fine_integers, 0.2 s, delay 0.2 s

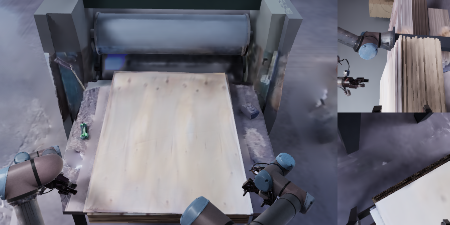R 315 -389 191, 5 26 -97, 46 85 25, 88. L 434 489 97, -28 -95 -12, 1 12 -99, 47. Camera -556 20 1494, 75 -1 -66, 0 -100 1
31508,-38890,19142,-7441,-30115,-4134,8760,43436,48878,9653,-2862,-21877,19295,4674

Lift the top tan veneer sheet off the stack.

30609,-38865,15716,-8244,-29088,-4566,8760,42323,45063,9179,-2908,-21824,19342,4625
